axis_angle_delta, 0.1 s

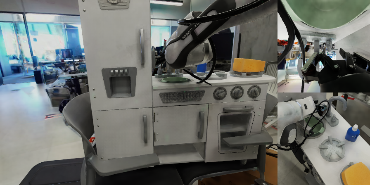R 966 40 149, 85 5 -53, -5 100 2, 60. Camera 211 407 215, 92 -30 -24, -32 -95 -5

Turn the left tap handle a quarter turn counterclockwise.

position: 0.3 0.2 -0.1; rotation: -0.82 0.39 0.42 1.3; gripper: 6.0
